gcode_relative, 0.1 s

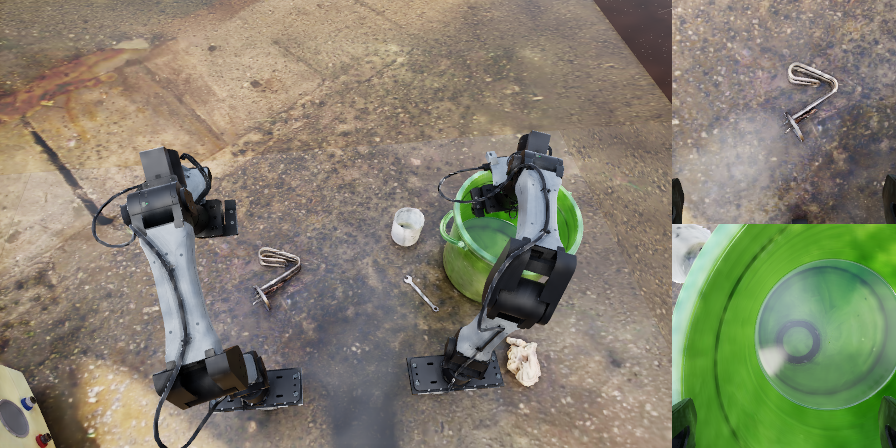R 339 -363 350, 31 -2 -95, 5 -100 3, 88. L 270 277 483, 44 1 -90, 2 -100 0, 98. Camera -161 39 1161, 51 -2 -86, -8 -100 -2

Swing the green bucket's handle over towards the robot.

T1 G91 G1 X3.0 Y6.0 Z3.5 A-2.5 B1.2 C0.2 S76.0
